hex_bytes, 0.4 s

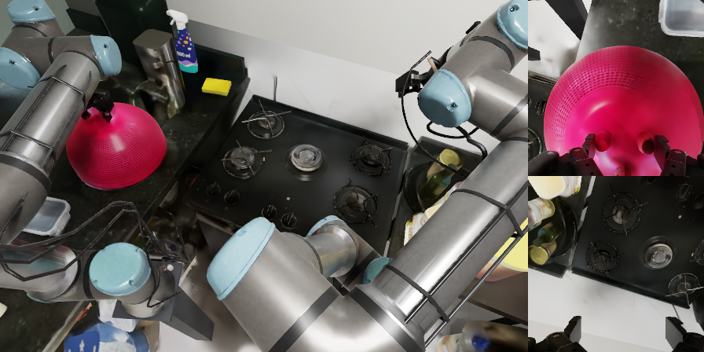R 359 501 548, 2 87 49, -100 0 5, 88. L -479 660 629, 0 100 0, -99 1 16, 65. Camera 1030, 0 84 54, 100 0 0

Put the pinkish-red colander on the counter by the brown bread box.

8008008008008008000008027FF58D800800800B66
